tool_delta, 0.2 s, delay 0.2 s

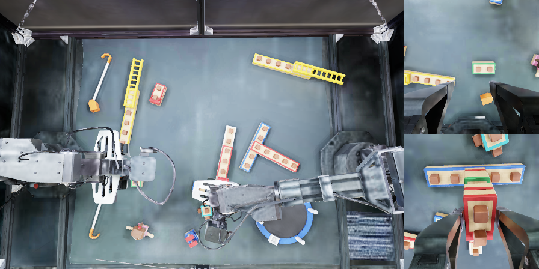R 45 761 -69, -1 100 -1, -98 -1 21, 31. L -189 649 -3, 17 99 0, -1 1 -100, 43. Camera 853, -1 99 11, 100 1 0

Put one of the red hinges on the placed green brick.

R498496514504499500469 L500500500500500500501
